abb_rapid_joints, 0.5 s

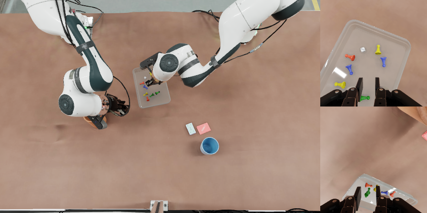R joints 33 32 -9 -99 38 116 47, 516 -158 121, -31 38 -87, -70 -71 -5, 30. L joints -12 45 -44 -102 14 132 88, 360 -12 79, -30 -19 -94, -57 82 1, 25. Camera 866 32 1037, -35 -2 -94, 0 100 -2
T_ROB_R: MoveAbsJ [32.7,31.9,-9.3,-99.0,38.3,116.4,47.4], vmax, fine, tool0;
T_ROB_R: g_MoveTo 29.9;
T_ROB_L: MoveAbsJ [-12.1,44.7,-44.3,-102.1,14.1,132.5,88.2], vmax, fine, tool0;
T_ROB_L: g_MoveTo 25.3;

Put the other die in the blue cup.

T_ROB_R: MoveAbsJ [29.3,35.1,2.4,-109.4,77.1,134.9,46.7], vmax, fine, tool0;
T_ROB_R: g_MoveTo 30.0;
T_ROB_L: MoveAbsJ [-41.6,40.9,-25.7,-98.9,27.1,135.0,47.3], vmax, fine, tool0;
T_ROB_L: g_MoveTo 25.8;
